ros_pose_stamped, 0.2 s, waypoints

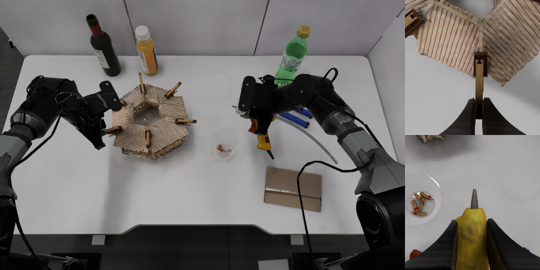R 380 -121 178, 28 44 -85, 96 -19 21, 23. L 328 251 155, 12 -7 -99, -87 -48 -7, 6. Camera -5 -8 859, 42 0 -91, 1 -100 0
right_pose: {position: {x: 0.3803, y: -0.1207, z: 0.1781}, orientation: {x: -0.725, y: -0.633, z: -0.260, w: 0.079}}
right_gripper: {position: 0.0229}
left_pose: {position: {x: 0.3283, y: 0.2506, z: 0.1549}, orientation: {x: -0.858, y: 0.508, z: -0.070, w: 0.001}}
left_gripper: {position: 0.0058}

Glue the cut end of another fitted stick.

right_gripper: {position: 0.0000}
left_pose: {position: {x: 0.3273, y: 0.2498, z: 0.1501}, orientation: {x: -0.861, y: 0.504, z: -0.069, w: -0.001}}
left_gripper: {position: 0.0000}
